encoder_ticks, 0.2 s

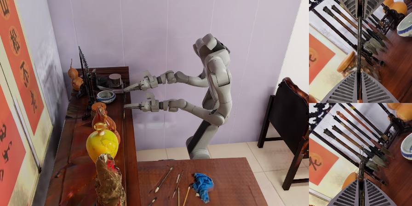R joints -94 -6 -18 -140 52 -11 -42, 551 -118 451, 97 3 -25, -18 -62 -76, 8. L joints 86 7 39 -113 52 28 11, 556 -23 374, 98 -18 -9, -18 -62 -76, 6. Camera 517 1572 1486, -8 -82 -56, -99 10 0
979,1979,1842,456,2644,1919,1574,8,3030,2133,2490,760,2639,2372,2174,6

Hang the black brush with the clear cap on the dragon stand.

984,1981,1845,453,2646,1916,1567,0,3030,2133,2490,759,2638,2372,2174,0
